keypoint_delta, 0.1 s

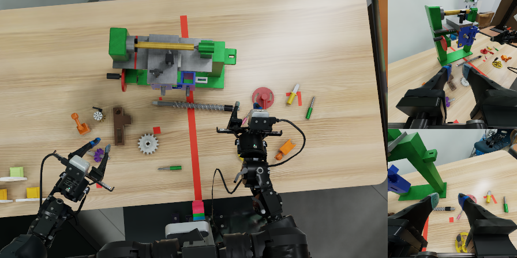R 135 1317 173, -5 45 89, 98 18 -3, 40. L -222 1247 67, 51 27 82, 85 0 -52, 23. Camera 1470, 0 100 8, 100 0 0

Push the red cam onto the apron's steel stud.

R519520508507525487499517488 L500500500504500498497500502
